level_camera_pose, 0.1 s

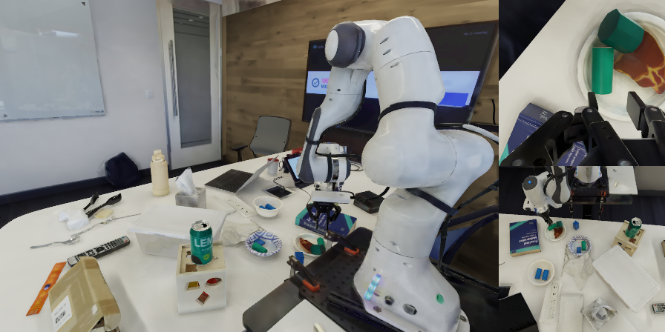R 323 556 856, 4 99 -10, -98 6 17, 35. Camera 650, 1 34 94, 100 -4 0
R581639464504599490402506517035

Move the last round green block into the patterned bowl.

R580648463512599498402512517035
